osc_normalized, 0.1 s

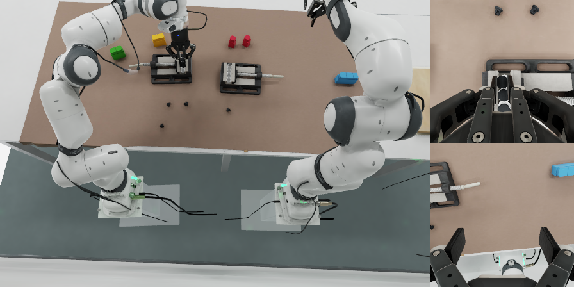R 527 -405 353, -8 -1 -100, -12 -99 2, 88. L 528 142 84, -48 -5 -88, -7 100 -1, 18. Camera -206 -27 1177, 31 0 -95, 4 -100 1

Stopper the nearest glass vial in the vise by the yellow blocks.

[0.000, 0.000, 0.000, 0.000, 0.000, 0.000, -1.00, 0.000, 0.001, -0.011, 0.000, 0.000, 0.000, 1.00]
